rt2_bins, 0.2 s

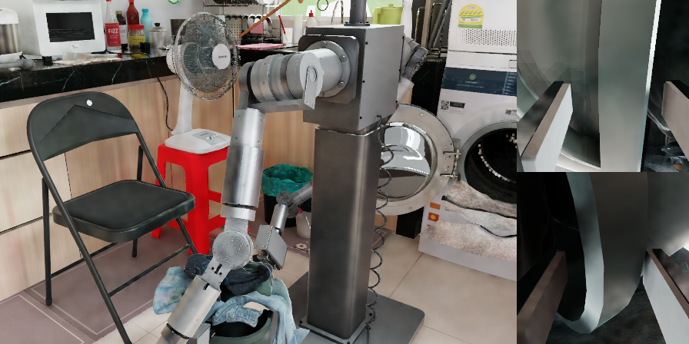R 149 235 264, -23 76 -61, 0 -63 -78, 34. L 101 532 261, 35 -88 -33, 14 -30 95, 40. Camera -548 1217 1064, 55 -76 -34, -81 -59 0

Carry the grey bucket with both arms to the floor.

0 131 121 135 128 128 128 149 125 135 131 128 128 128 126
